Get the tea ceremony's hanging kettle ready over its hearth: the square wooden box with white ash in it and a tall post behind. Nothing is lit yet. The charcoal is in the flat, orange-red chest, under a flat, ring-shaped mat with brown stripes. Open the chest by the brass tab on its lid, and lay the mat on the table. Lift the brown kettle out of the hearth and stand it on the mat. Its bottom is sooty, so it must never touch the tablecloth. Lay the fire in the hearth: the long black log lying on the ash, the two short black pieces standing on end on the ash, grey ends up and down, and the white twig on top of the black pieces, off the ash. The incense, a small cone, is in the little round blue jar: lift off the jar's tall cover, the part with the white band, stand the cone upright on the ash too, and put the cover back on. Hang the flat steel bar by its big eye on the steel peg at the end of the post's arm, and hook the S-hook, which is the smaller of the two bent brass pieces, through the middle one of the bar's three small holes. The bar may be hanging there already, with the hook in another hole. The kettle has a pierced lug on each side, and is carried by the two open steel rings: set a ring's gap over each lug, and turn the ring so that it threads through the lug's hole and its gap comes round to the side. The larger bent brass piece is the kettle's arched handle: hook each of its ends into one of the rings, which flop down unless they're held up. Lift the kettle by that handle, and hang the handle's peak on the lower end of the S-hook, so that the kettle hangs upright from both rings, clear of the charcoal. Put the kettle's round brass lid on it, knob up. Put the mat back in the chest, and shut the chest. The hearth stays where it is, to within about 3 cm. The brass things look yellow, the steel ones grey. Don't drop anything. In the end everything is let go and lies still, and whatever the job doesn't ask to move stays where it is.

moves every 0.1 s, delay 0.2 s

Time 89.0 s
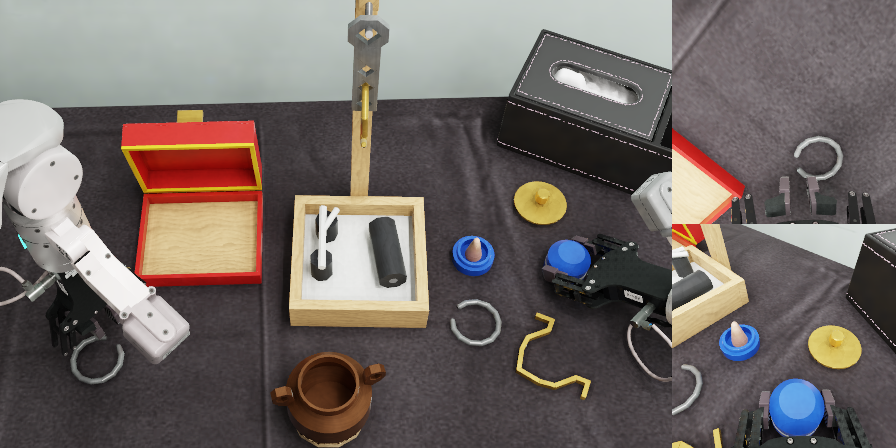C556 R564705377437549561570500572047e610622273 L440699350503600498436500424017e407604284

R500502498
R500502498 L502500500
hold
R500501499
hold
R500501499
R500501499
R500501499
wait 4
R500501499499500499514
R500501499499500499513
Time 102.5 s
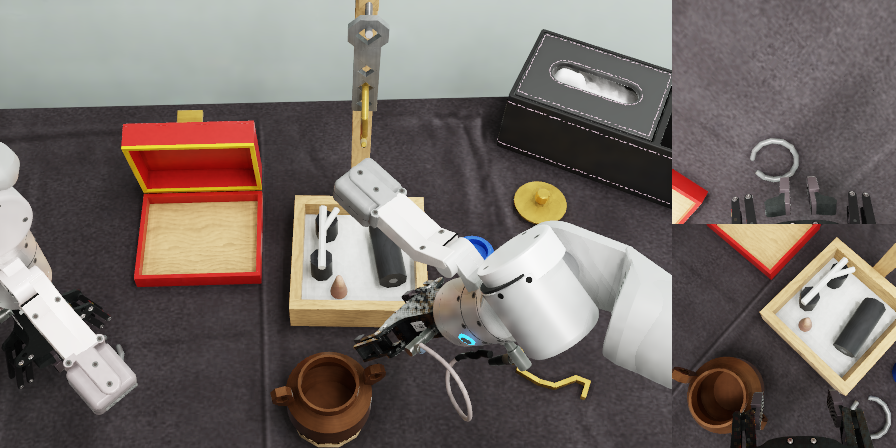C556 R516686346463586536570500572061e606612282 L432699340502600498430500429017e399597278

R566510516
R565512523
R560513531
R555515536
R548515538
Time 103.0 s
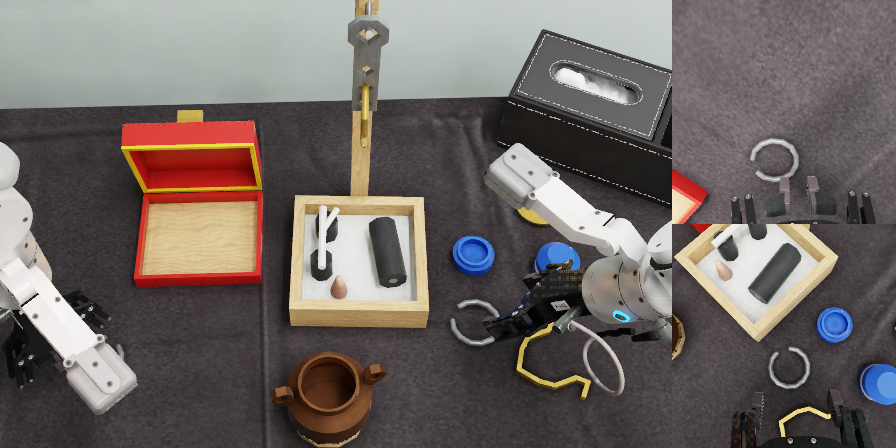C556 R548690355462586535569501572061e617608271 L432699340502600498430500429017e399597278

R542515537500500499500
R529511527
R518508517
R506504507
R502503501
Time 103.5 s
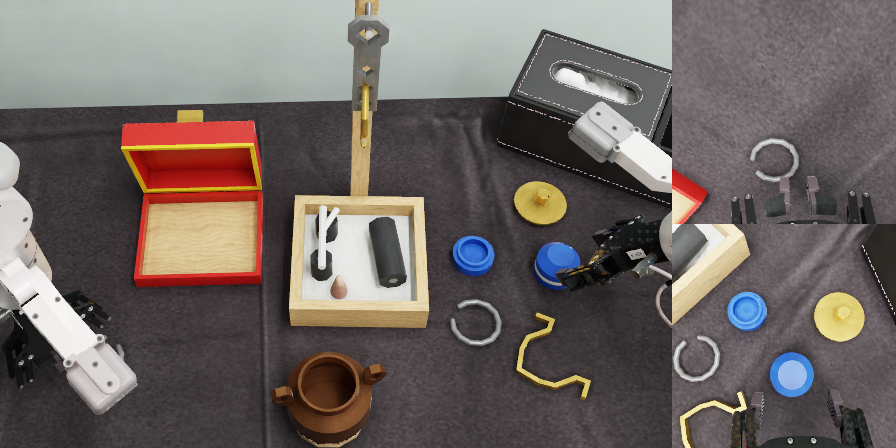C556 R568696372463586536570500572061e613609276 L432699340502600498430500429017e399597278

R499502498
R499502499
R499502499
R499502499
R499502498
R499502498
R499501499
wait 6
R495506501
R491511502
R485518504
R483522506
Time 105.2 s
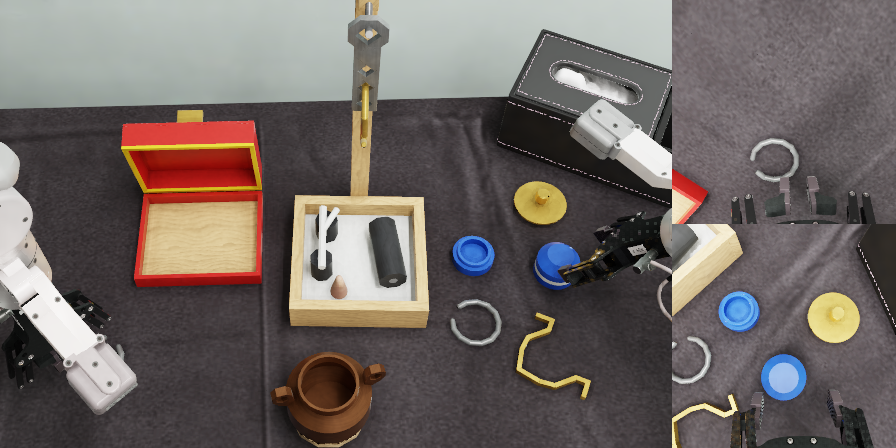C556 R568698373463586535569500572061e611610278 L432699340502600498430500429017e399597278

R487518505
R493511504
R498504503
R499501502
hold
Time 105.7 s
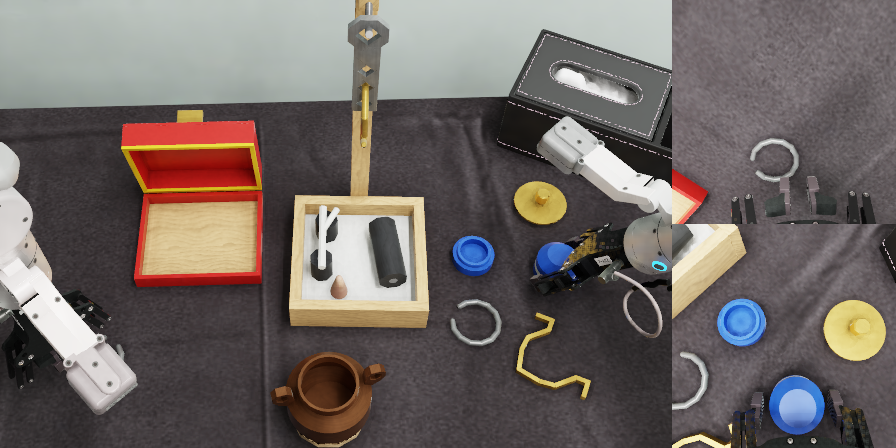C556 R562706375463586535569500572061e606614281 L432699340502600498430500429017e399597278

hold
hold
hold
R499499500500501500460
R499499500500501500460
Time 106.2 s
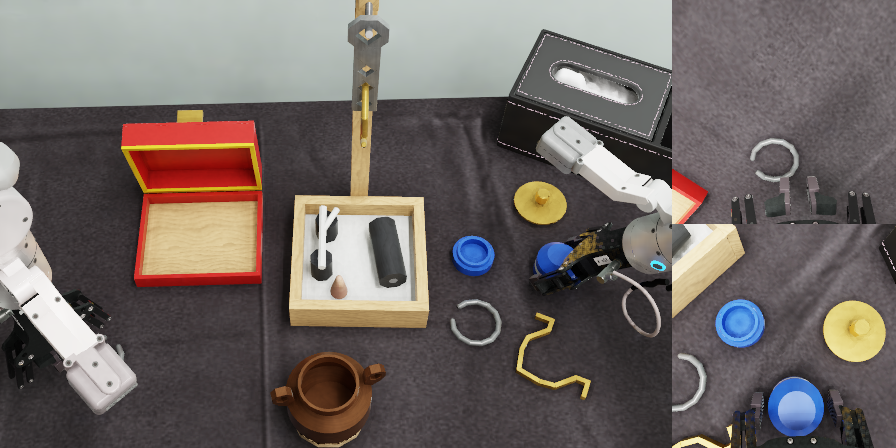C556 R562706375463586535569500572061e605614282 L432699340502600498430500429017e399597278

R500500500500500500460
R502500500500500499460
R501500500500500499460
R501500500500500500460
R501493500
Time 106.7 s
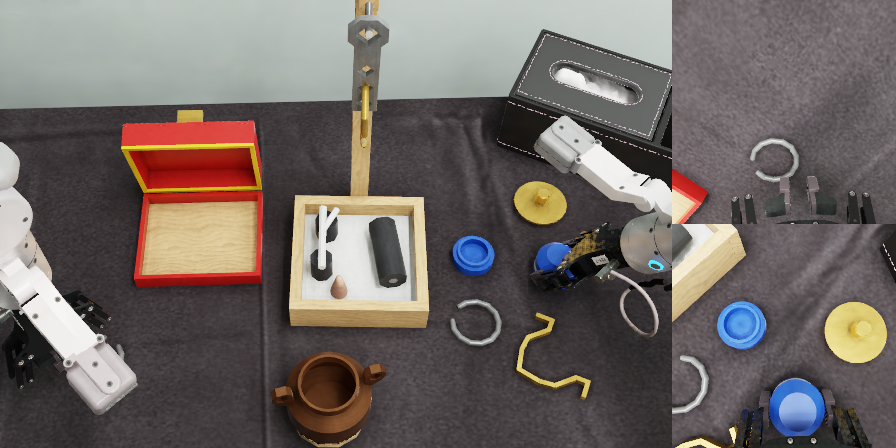C556 R562706375464586535570500572048e605614282 L432699340502600498430500429017e399597278

R501487500
R484480505
R467476509
R450479512501498501490
R446484512
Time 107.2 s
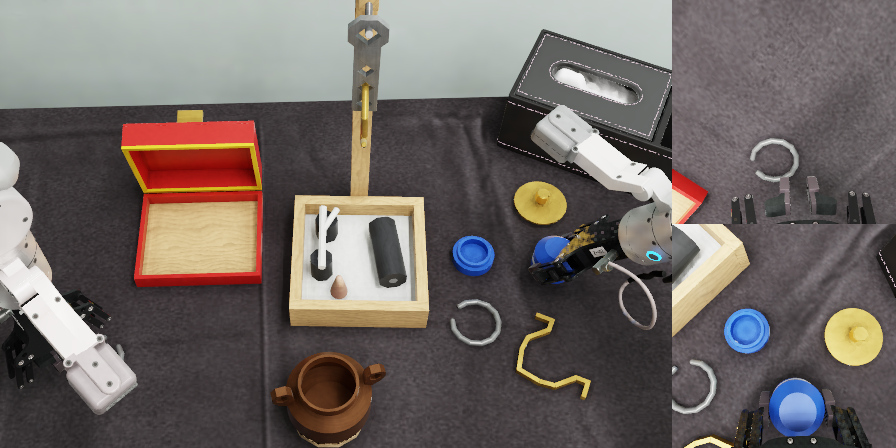C556 R558701376464587535570500571048e605612282 L432699340502600498430500429017e399597278

R460491509
R474493506501498500490
R491497504
R498498502
R502499502
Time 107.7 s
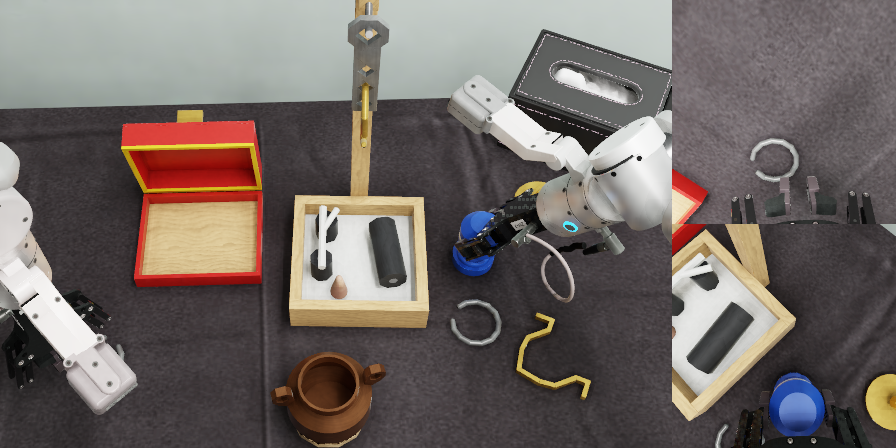C556 R539696379462586534568501573048e597612288 L432699340502600498430500429017e399597278

R502499501
R502499501
hold
R502500501
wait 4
R501504501
R501508501
R500512499
R500514498
R500513498
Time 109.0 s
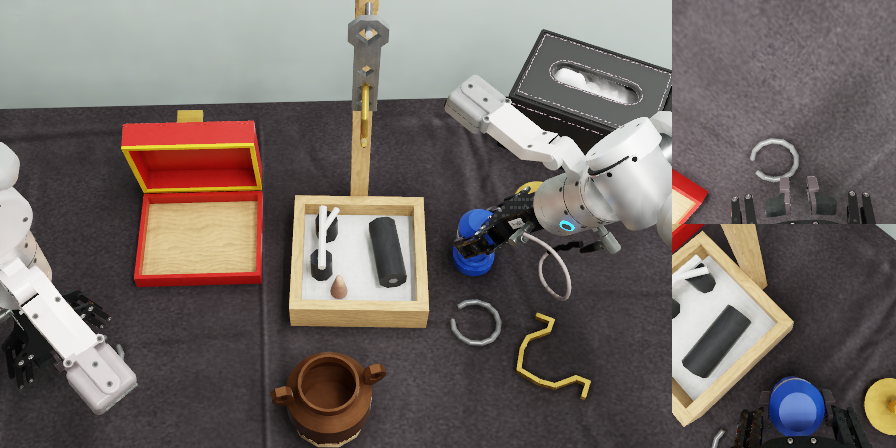C556 R539697380462586535568500573048e596612288 L432699340502600498430500429017e399597278

R500511499
R499509499
R499507499
R500505499
R500502499
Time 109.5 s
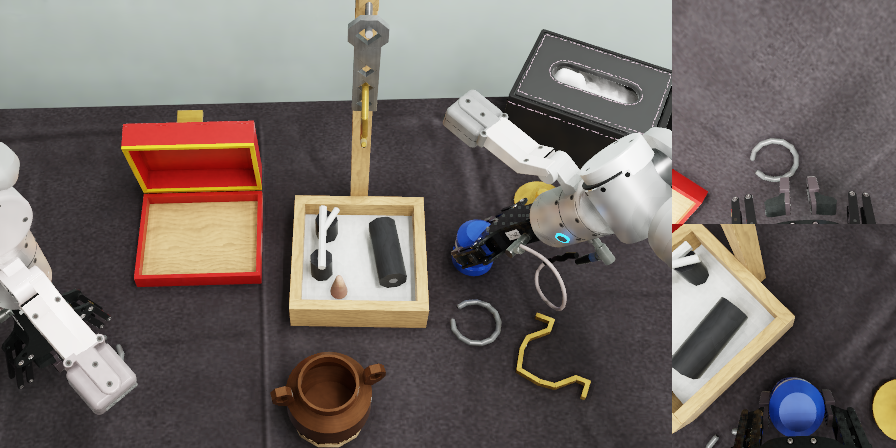C556 R539702380462586535568500573048e595615289 L432699340502600498430500429017e399597278

hold
hold
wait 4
R500501500499500500514
R500501500500500500513
R500500500500500500512
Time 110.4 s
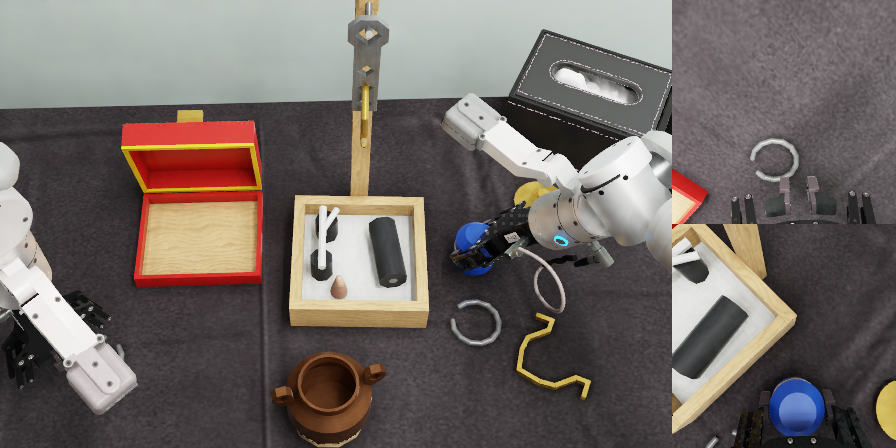C556 R539703380462586535568500573048e594615289 L432699340502600498430500429017e399597278

hold
hold
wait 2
R502494498
R504488496
R507479490499499498500
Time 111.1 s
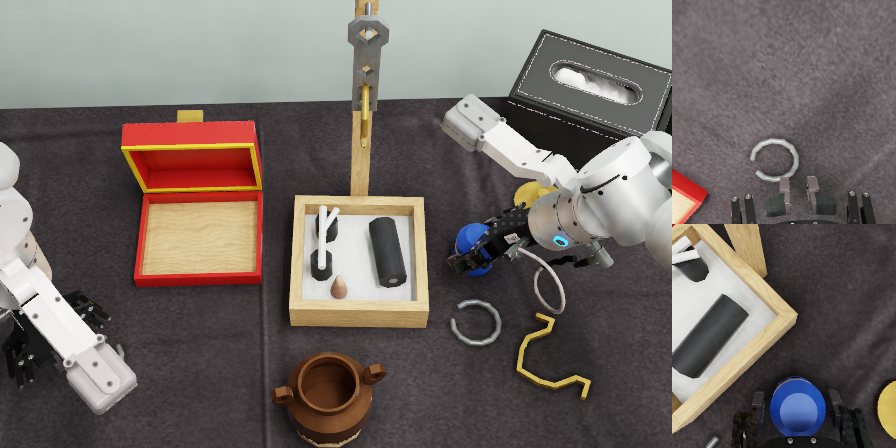C556 R539703379463586534568501573059e595614289 L432699340502600498430500429017e399597278

R509474483498497497500
R506485466493490488500
R503501451486484479500
R494505468485482478500
R492503493486483480500
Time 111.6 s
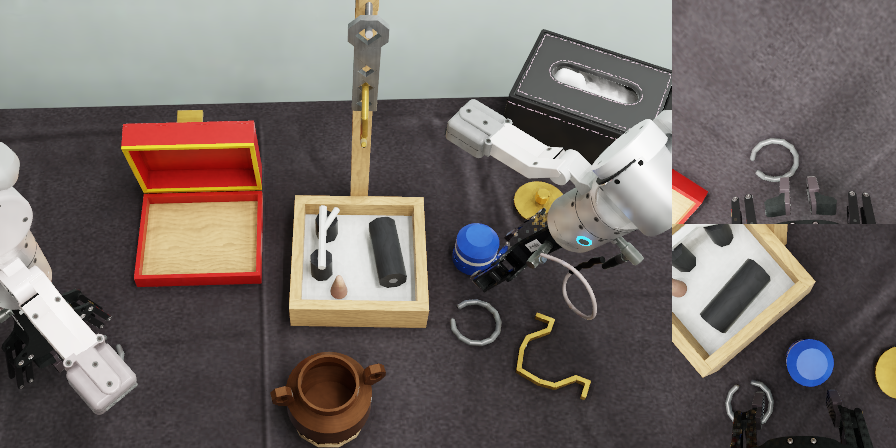C556 R544697367472593523561499579059e599608287 L432699340502600498430500429017e399597278

R495501506491488485500
R497500509496493490500
R499500505498497495500
R498500503
hold
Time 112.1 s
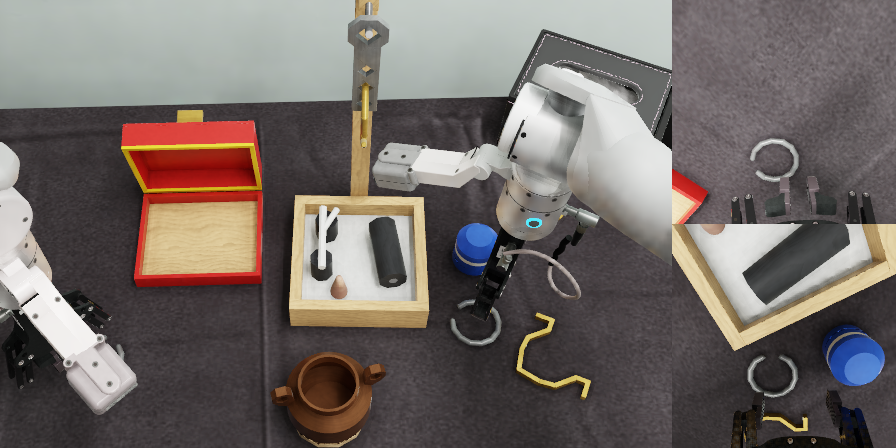C556 R542699362496600501543501590059e581600297 L432699340502600498430500429017e399597278

hold
hold
hold
hold
hold
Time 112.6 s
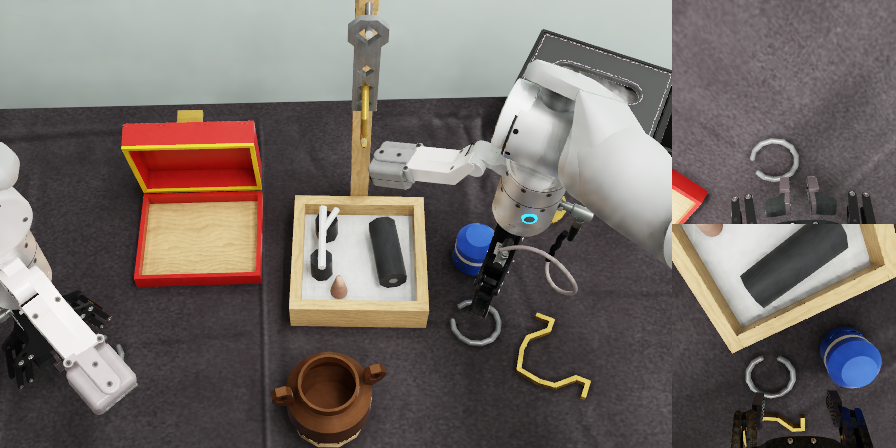C556 R542699363497600501542500591059e579601297 L432699340502600498430500429017e399597278

hold
R499506500500499500460
R499512500500498500460
R499520499500498500469
R499525499500498500487
R500520499
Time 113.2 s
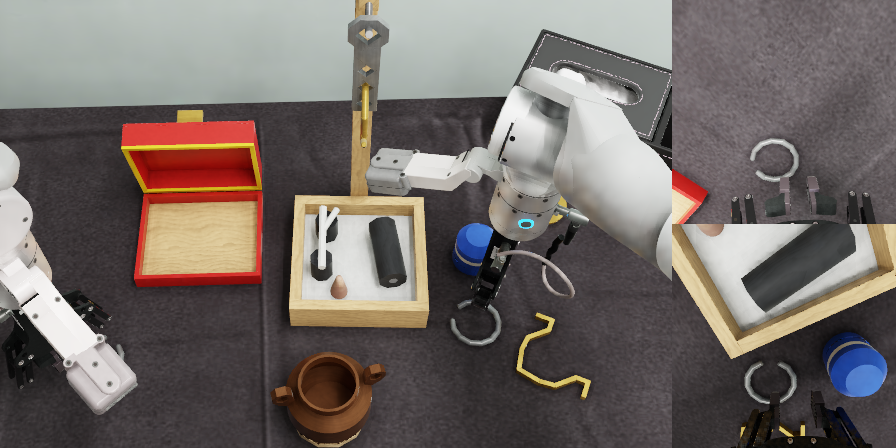C556 R542702363496600501540500592025e578602297 L432699340502600498430500429017e399597278

R500513500
R500506501
R500502500
hold
hold
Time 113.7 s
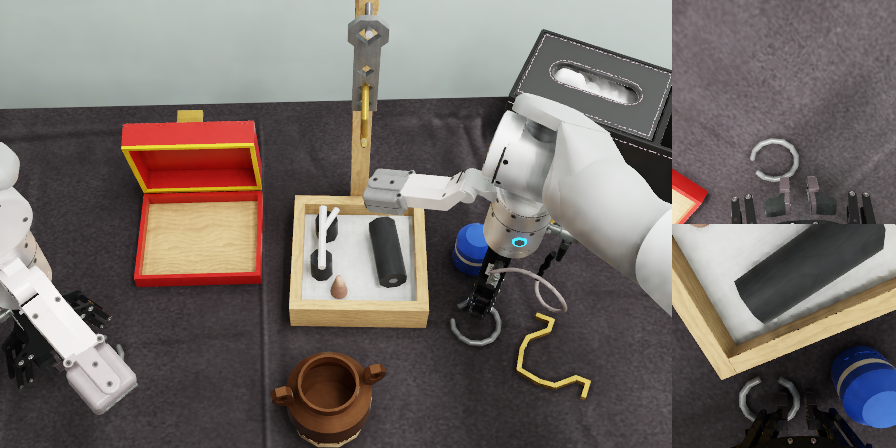C556 R541709363496600501539500592017e575606298 L432699340502600498430500429017e399597278

hold
R500501500500500500483
R500501500500500500483
R500501500500500500492
R500500500500500500493
R500500500500500500493
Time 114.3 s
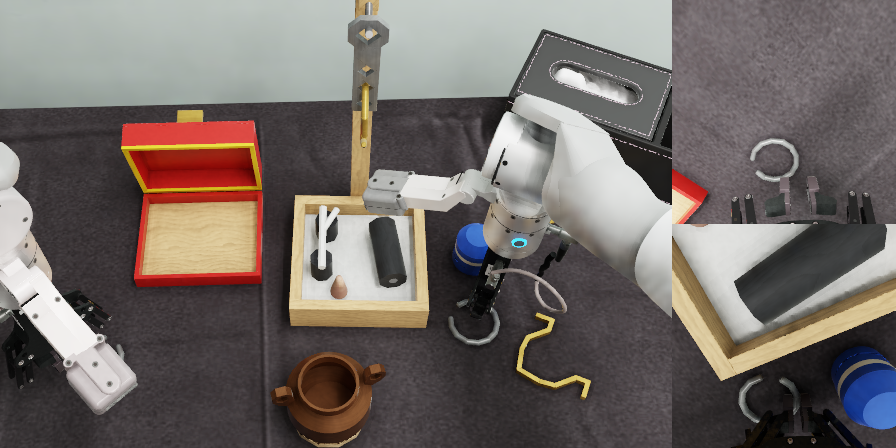C556 R541709363496600501539500592007e576606298 L432699340502600498430500429017e399597278

R500500500500500500493
R500493500
R500486500
R496475497505487503493
R492468493510474505493
R490466490512468506493
R489468489512467507493
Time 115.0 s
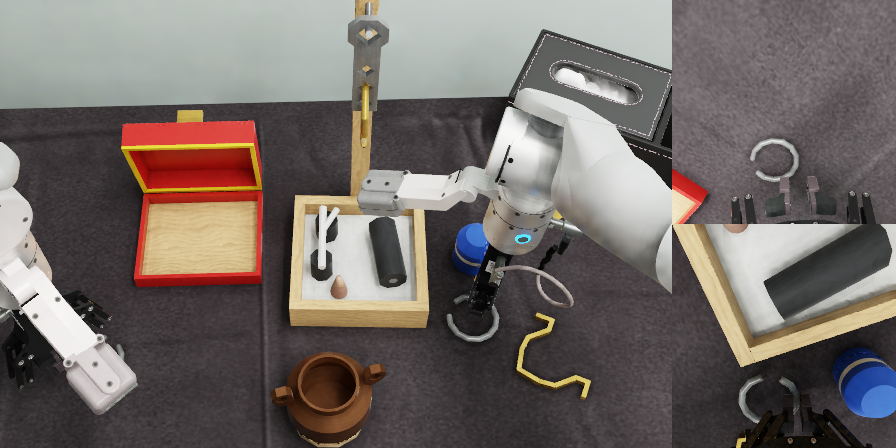C556 R539703362493600505526497597007e580602296 L432699340502600498430500429017e399597278

R489473488512467505493
R490476489513467504493
R488479488513466503493e523490485
R490481488513467502493e520493486
R487484488513467501493
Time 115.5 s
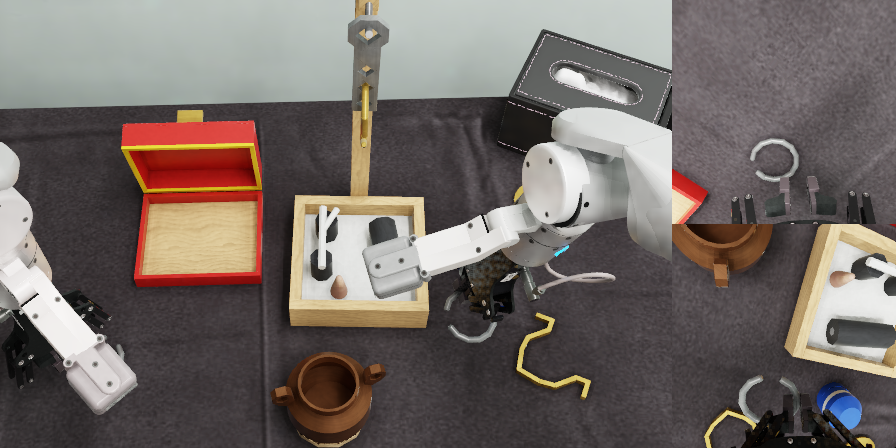C556 R533690356476596517465475591007e596590290 L432699340502600498430500429017e399597278

R487485489514467500493
R487488488514467499493
R488489488515467499493
R488490488514468499493
R488490487514468499493e509502493
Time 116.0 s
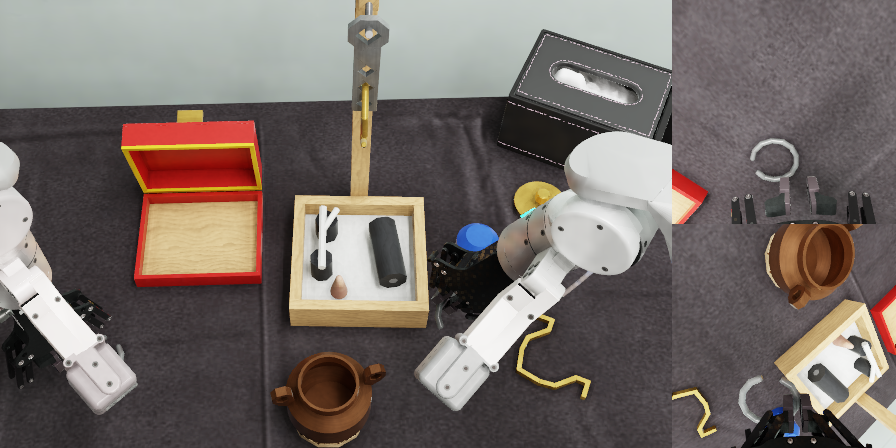C556 R526683349464591521421458544007e602586285 L432699340502600498430500429017e399597278

R487491488514467499493e508504494
R485492488514467499493
R485492488514467498493
R485492487514467499493
R485493488514467499493
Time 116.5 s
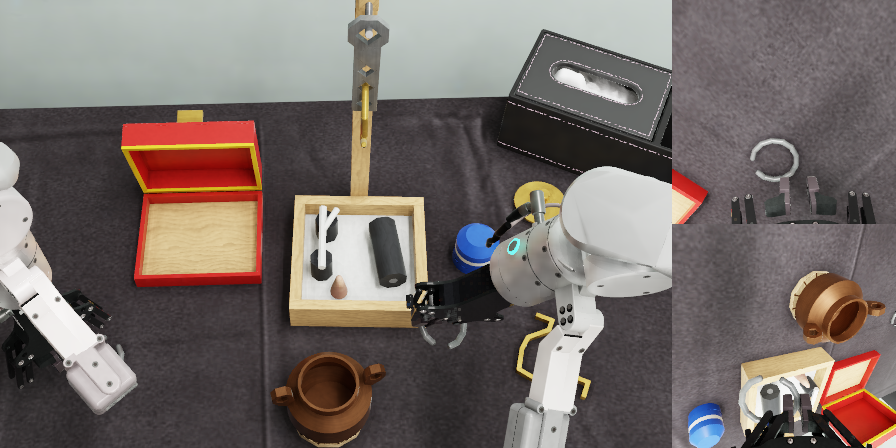C556 R520680342453587519412458478007e605586283 L432699340502600498430500429017e399597278

R485494487514467498493
R484496487514467499493
R484497487513467500493e495503505
R485502487513467500493e493504506
R484504488513466501493
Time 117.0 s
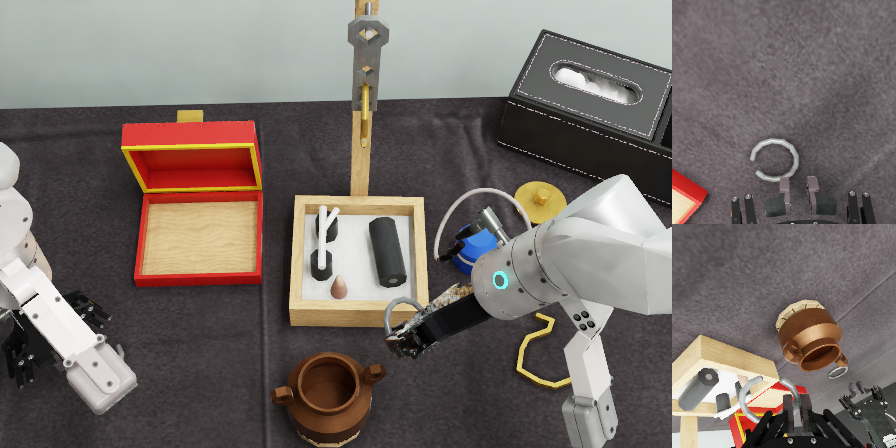C556 R513678336447584510444474421007e603585284 L432699340502600498430500429017e399597278

R485508486512466502493
R487512487511466502493
R488514487510468502493
R488514488509470502493
R492510491506480502493e490511507
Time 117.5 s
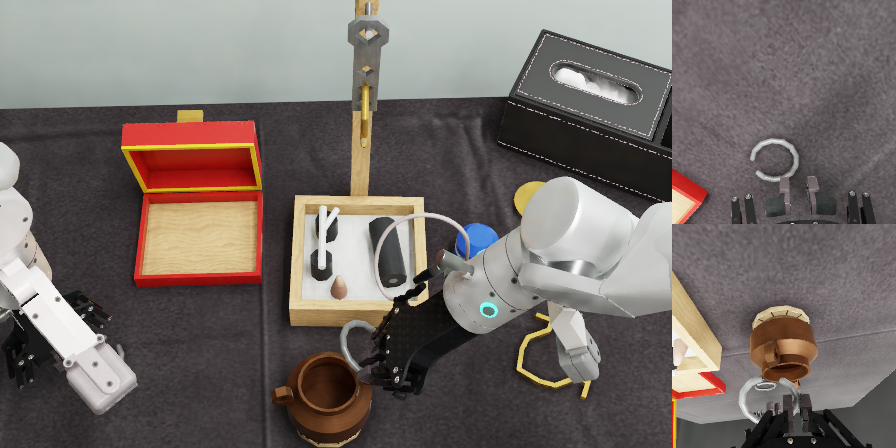C556 R506681329442581494503495400007e597587289 L432699340502600498430500429017e399597278

R495506495503488501493e496510504
R497501498501495501493
R497499500
R498498500
R498498500
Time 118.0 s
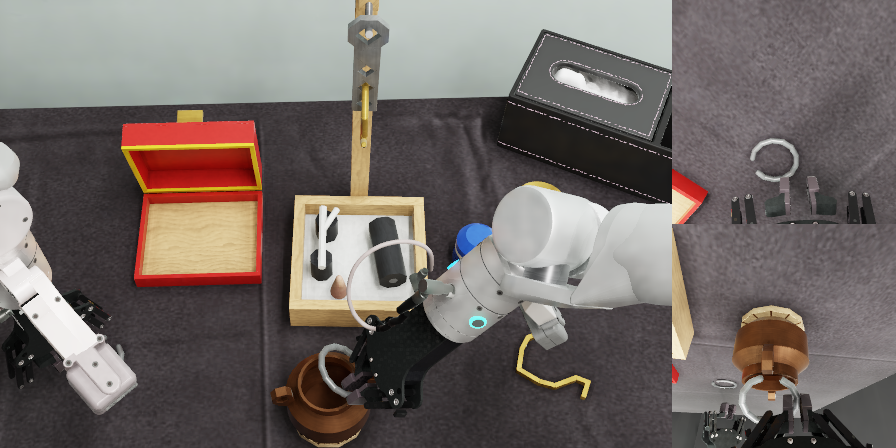C556 R504686326444581485529503404007e593590292 L432699340502600498430500429017e399597278

R498498500
R498498500
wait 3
R501501501502498501493
R501502501504496502493
R507506501504496500493
R512511502504497497493
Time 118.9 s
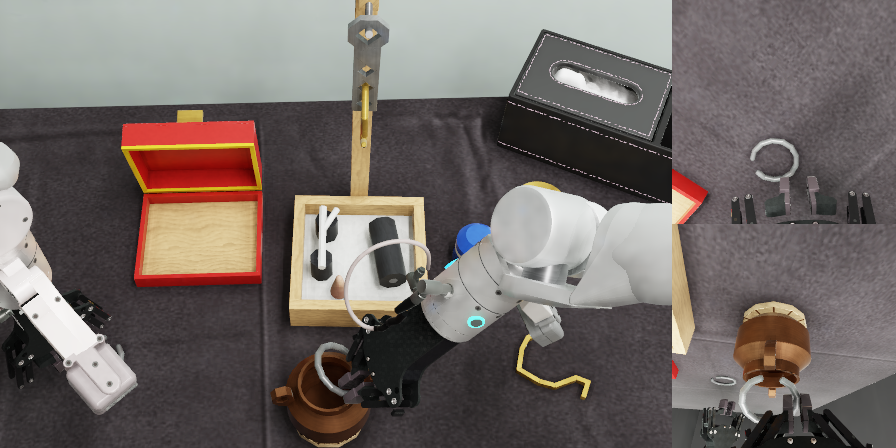C556 R503685326443581485531505405007e592590292 L432699340502600498430500429017e399597278

R510510502504499492493
R507508501503500489493
R502503500502499491493
R502502500501499494493
R501502500e500502500
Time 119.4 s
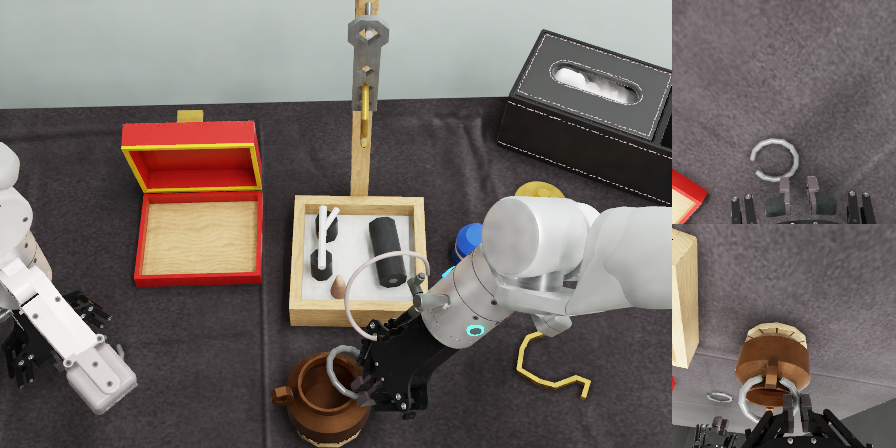C556 R507689327452587489535508407007e591588292 L432699340502600498430500429017e399597278

R502502499e503504499
hold
R502500500
hold
hold
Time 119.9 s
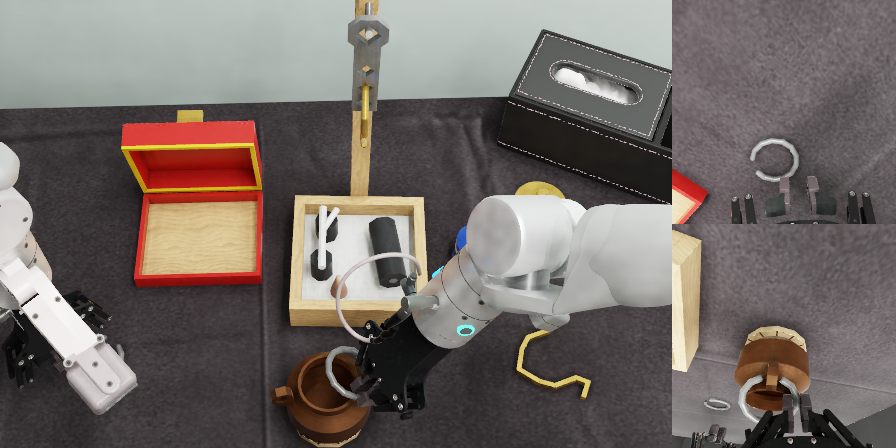C556 R507689327455589490536507407007e590588293 L432699340502600498430500429017e399597278

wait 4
R500500500499503500493
R499500499498505500493
R498499499497506500493
R498499500496506500493
R498499500496507500493
R498500500496507499493
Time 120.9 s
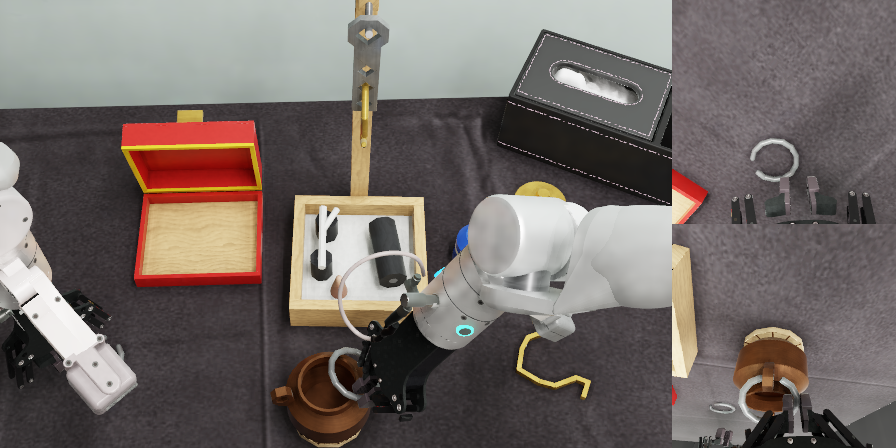C556 R507689327455589490530504405007e590588292 L432699340502600498430500429017e399597278

R497499500496507499493
R497499500497507499493
R496499500497507500493
R496499499496507500493
R498499501496507499493
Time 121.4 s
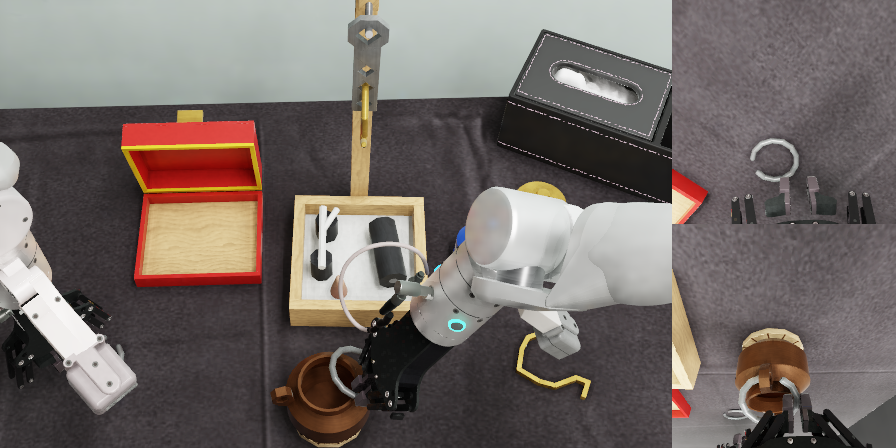C556 R506689327455589489517496401007e590589293 L432699340502600498430500429017e399597278

R498499502497507499493
R497499501497507499493
R497500500496507499493
R496499500494510499493
R495499501493513499493
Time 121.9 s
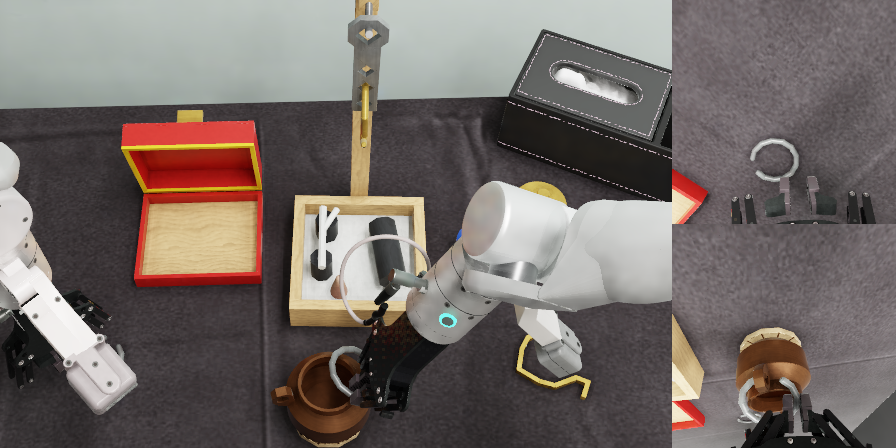C556 R505688326456589489504489401007e590590293 L432699340502600498430500429017e399597278

R495499501493515499493
R495499501492515498493
R496498501492515498493
R496498503493514498493
R496499502492514499493
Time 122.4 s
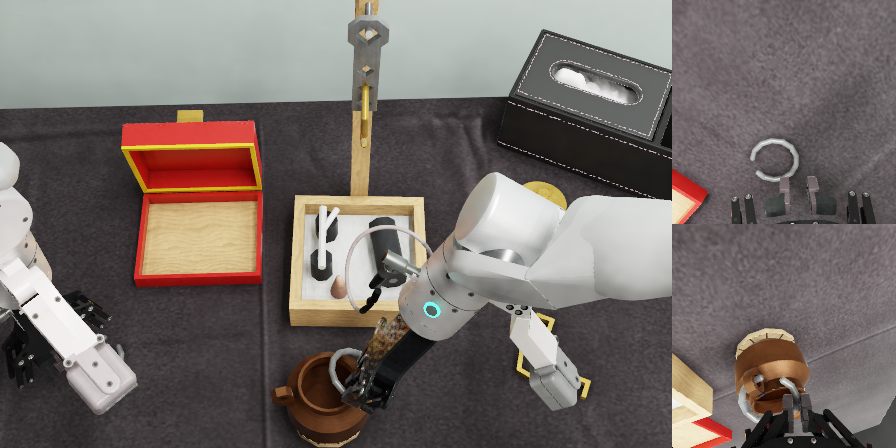C556 R504687327456589488478476405007e590592293 L432699340502600498430500429017e399597278

R496499503492515499493
R496500502492515498493
R496499503493515498493
R496499503493514498493
R496499502492514498493
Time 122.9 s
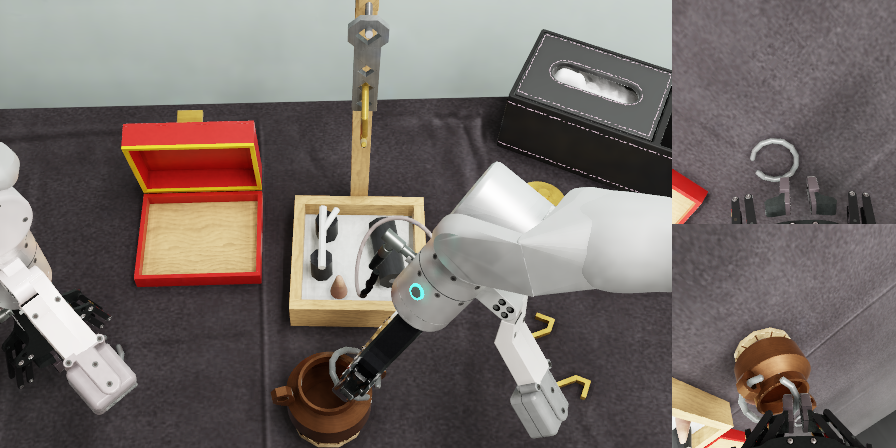C556 R502687328456589487452464420007e589595294 L432699340502600498430500429017e399597278

R497501503494513497493
R497502502495511496493e489490504
R497503500499505493493e483483507
R500504502503500489493
R498503500502499491493
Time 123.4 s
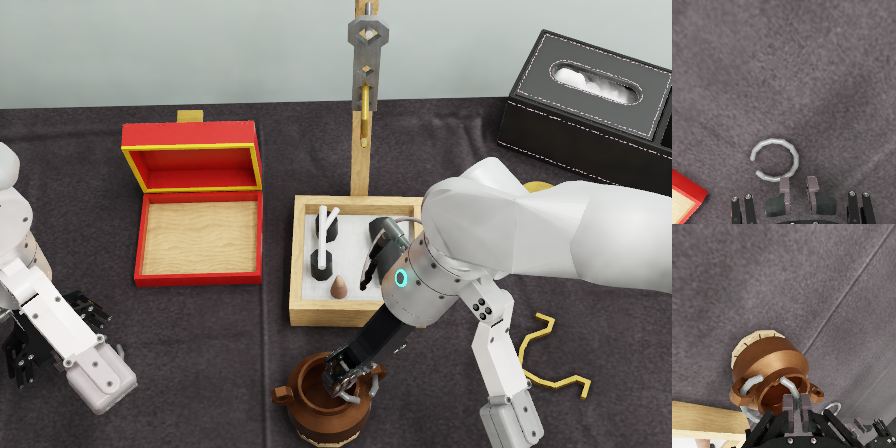C556 R501687328458590487434459437007e587595294 L432699340502600498430500429017e399597278

R498502500501500494493
R500501501501500497493
Re496493501
Re497494500
hold
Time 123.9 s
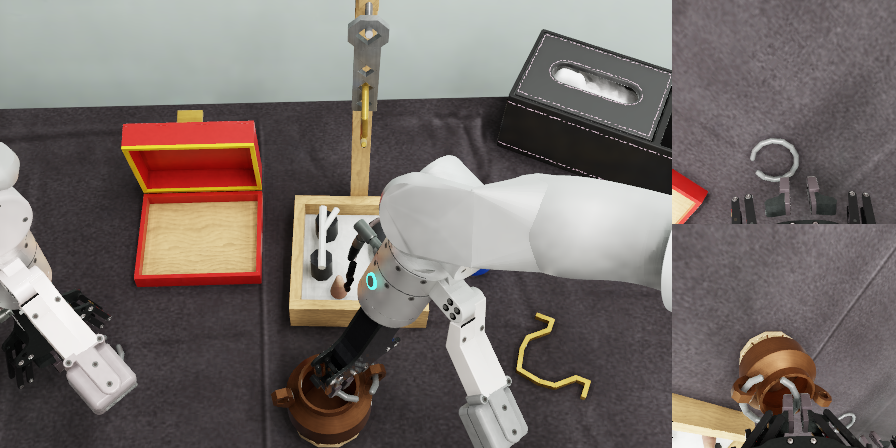C556 R500688329467594489430468436007e581591296 L432699340502600498430500429017e399597278

hold
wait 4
R500500500500500500514
R500500500500500500507
R500500500500500500505
hold
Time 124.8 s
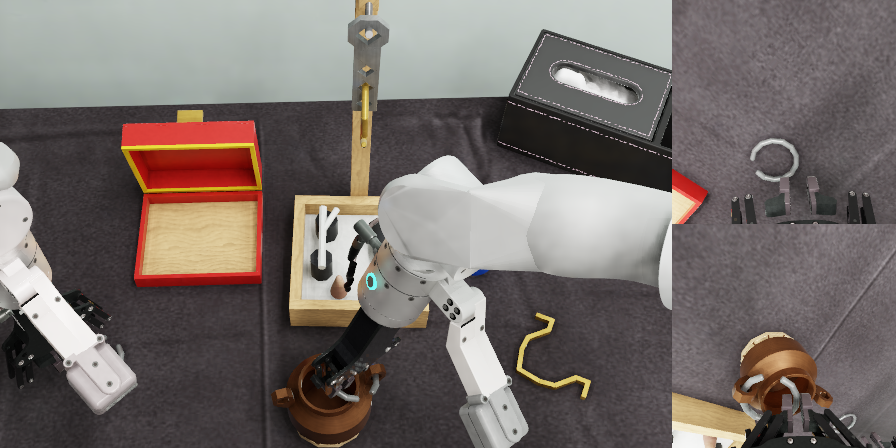C556 R500688329468594490430469436012e580590296 L432699340502600498430500429017e399597278

hold
hold
R501496500 L500506499
R503492501 L500512499499499500500
R506485502 L500521498499498500500
R508480503 L500526498500497500500
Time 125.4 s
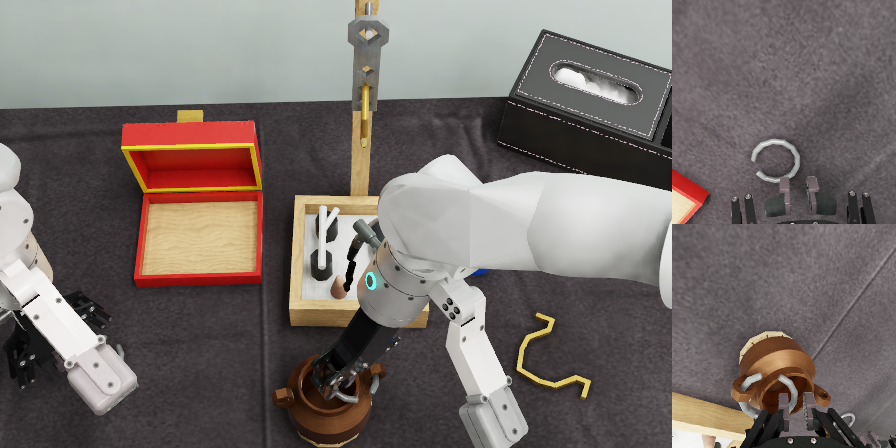C556 R500687328468594489430469436015e580589296 L432700340502600498430500429017e399597278

R506482504e501481496 L499521497
R505487504e498482497 L499514498
R504494502 L499506500
R502498501 L499503499
hold
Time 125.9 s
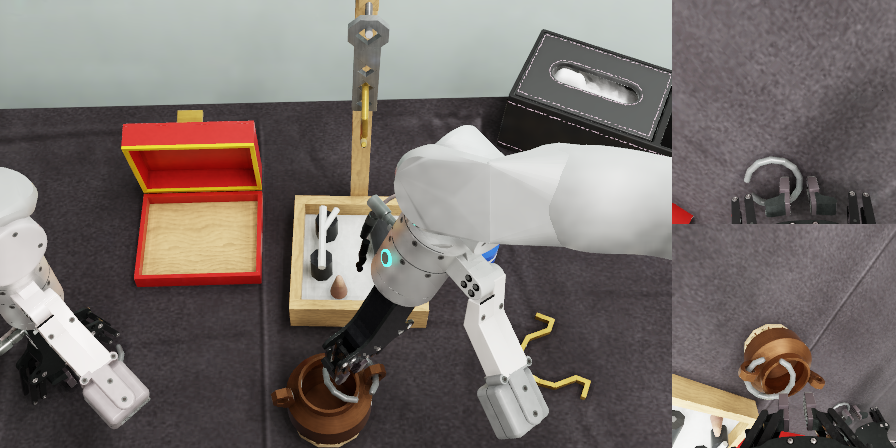C556 R503680329467594489430468436015e582583295 L432708340503600498432500427017e401601280

hold
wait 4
L500500500500500500483
L500500500500500500483
L500500500500500500492
L500500500500500500493
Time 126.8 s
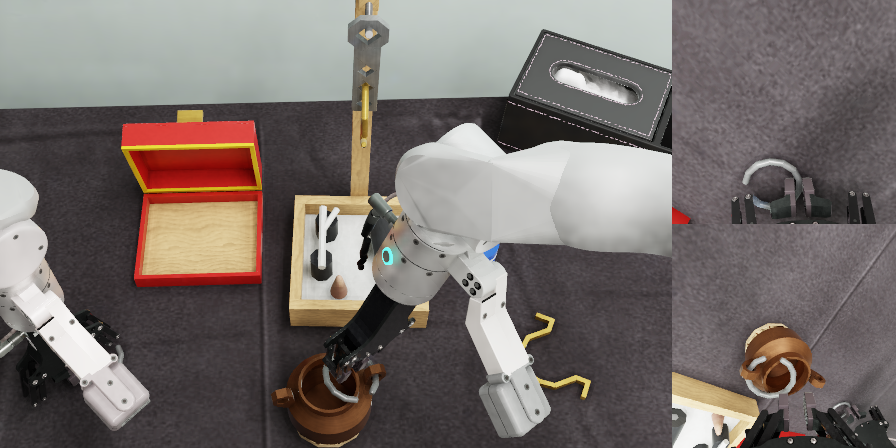C556 R503680329468594490430469436015e582582295 L432709340502600498432500427008e401601280

L500500500500500500493
R506502503500504499500 L500493500
R512505505499508498500 L500487500
R526510510498518495500 L510476499500489494493
R536514515497526492500 L519468497500478489493
R546517518496530490500 L523467496500473486493
R547517519496531491500 L525470495499471484493
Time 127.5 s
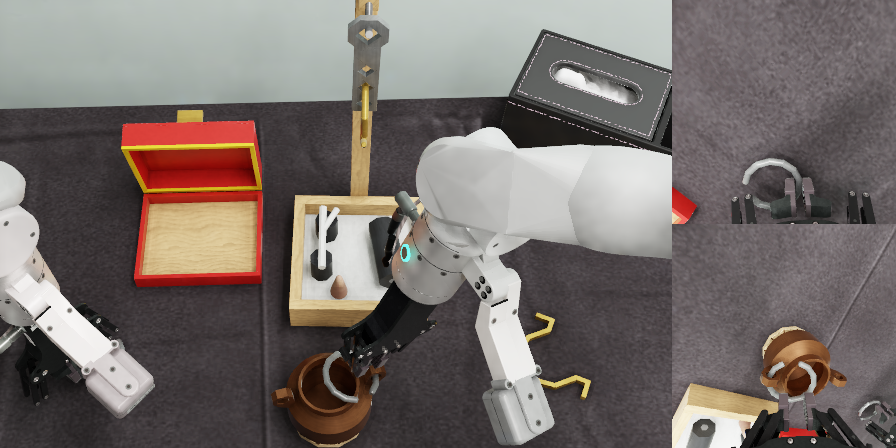C556 R510683332471595493417471452015e584581294 L435703339508600497441502419007e399600277

R549518520496532491500e516513496 L525475494497471482493
R549518519496532490500e518521497 L525478494496473480493
R545519516495533492500 L524482493494474479493
R544519516496532492500 L523484493492474479493
R543518516496529492500 L522485493491475478493
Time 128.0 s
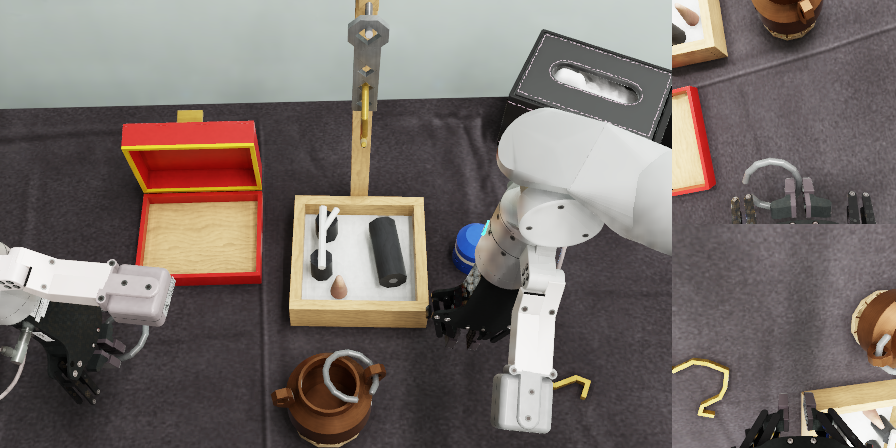C556 R534691343486599499401486508015e589585292 L448690337539592505492509401007e390599267

R539516514496526492500e506524500 L522486493490476477493
R526511510498518494500e507523500 L521487493488478477493
R513508504498511499500 L522488492487480477493
R505504501499505500500 L522489492485481477493
R502502501 L523489491484482476493
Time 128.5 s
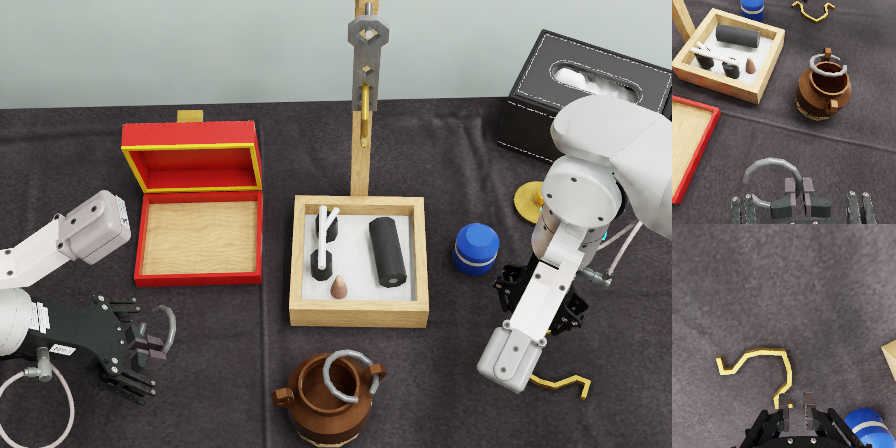C556 R551698350498600498413499549015e591592293 L461682334570569515535485407007e385604258

L523490492483484475493
L522491491482486475493
L522493492480488475493
L524493491479489475493
L525496492478490476493e505523501
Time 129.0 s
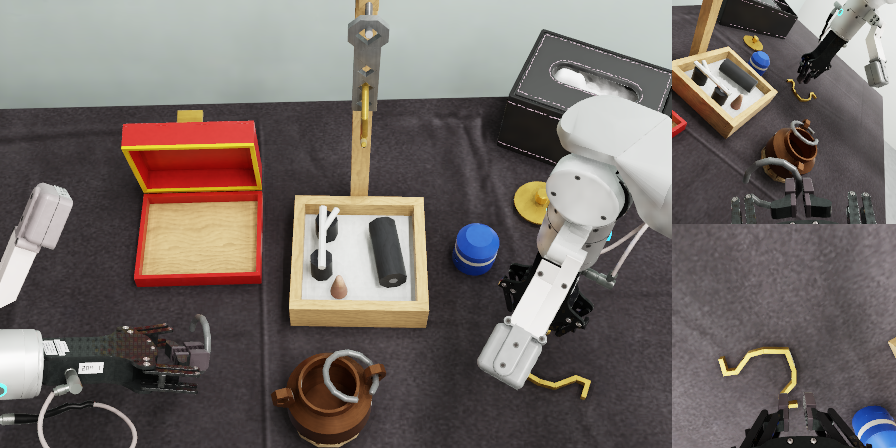C556 R553699351498600498414500552015e591593293 L473675331590537524543440432007e385609255

L525498490477492476493e507525502
L524500491478495477493
L522503491479497480493
L516502495485498487493
L510501496491499492493
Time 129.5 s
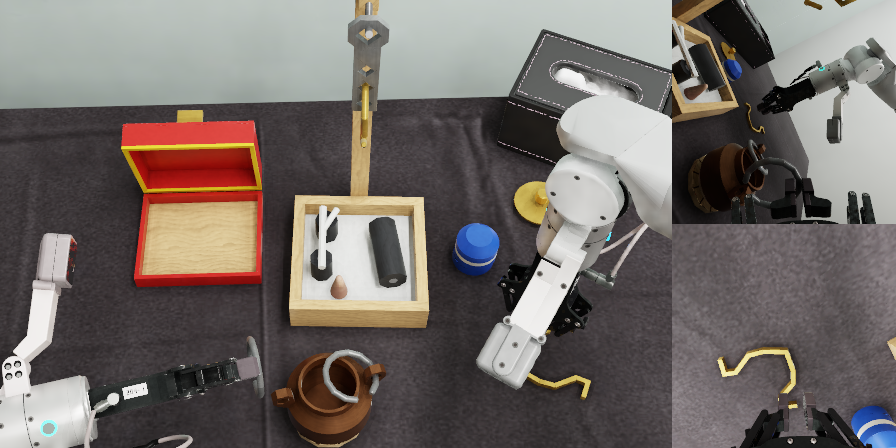C556 R552699351498600498414500552015e591593293 L485673328595506530516407468007e388619256

L504499499497499496493
hold
L500498501
L500498501
L501498501
